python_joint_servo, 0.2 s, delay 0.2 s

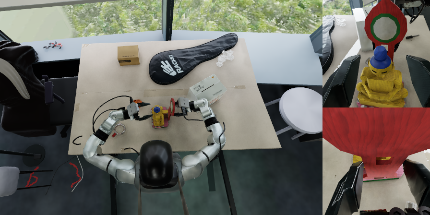R joints -57 -59 41 20 46 5 74, 307 -90 122, -1 89 -45, 100 0 -2, 48. L joints -54 72 -40 -10 -70 10 -41, 292 31 195, 21 -96 -17, -98 -20 -5, 54. Camera 3 -15 1039, 33 -2 -94, -6 -100 0
right.servo_j([-0.993, -1.030, 0.717, 0.351, 0.809, 0.094, 1.289])
right.gripper.move(0.048)
left.servo_j([-0.947, 1.262, -0.702, -0.183, -1.221, 0.180, -0.713])
left.gripper.move(0.054)

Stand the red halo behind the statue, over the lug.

right.servo_j([-1.010, -1.005, 0.728, 0.406, 0.785, 0.058, 1.338])
right.gripper.move(0.005)
